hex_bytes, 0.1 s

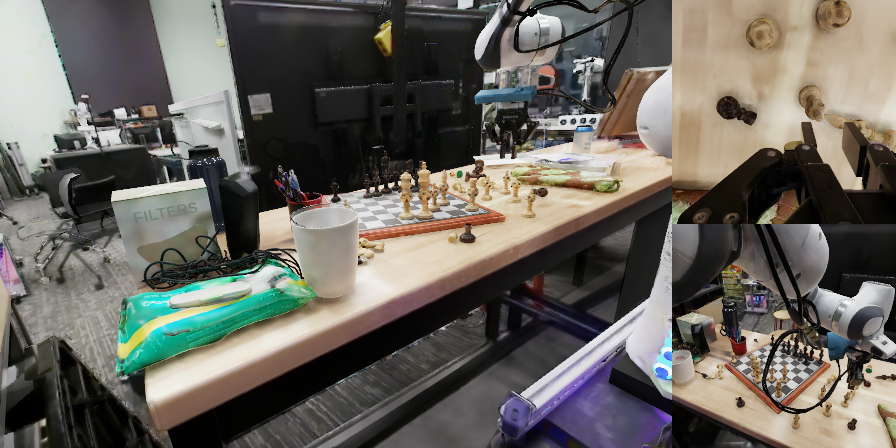R 469 153 938, 0 100 0, -67 0 74, 27. Camera 266, -3 32 95, 100 8 0

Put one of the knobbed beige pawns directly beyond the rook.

7FD80280E800800800B0D
